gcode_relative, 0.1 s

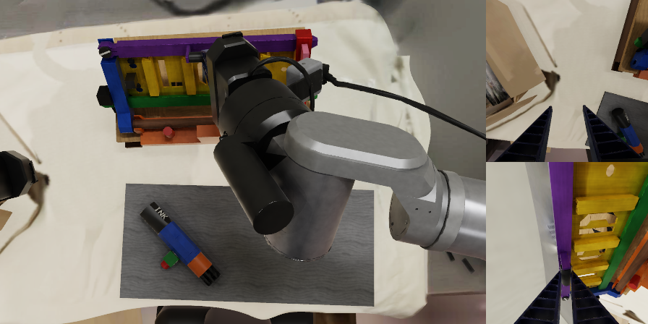R 497 34 181, 65 30 -69, -71 -7 -70, 15. L 340 300 143, 20 5 -98, 26 -97 0, 44. Camera 304 1 749, 10 -3 -100, 0 -100 3

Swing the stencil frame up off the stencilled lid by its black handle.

T1 G91 G1 X-6.1 Y0.4 Z2.0 A0.1 B0.1 C0.1 S0.0
T2 G91 G1 X0.0 Y0.0 Z0.0 A0.0 B0.0 C0.0 S44.5
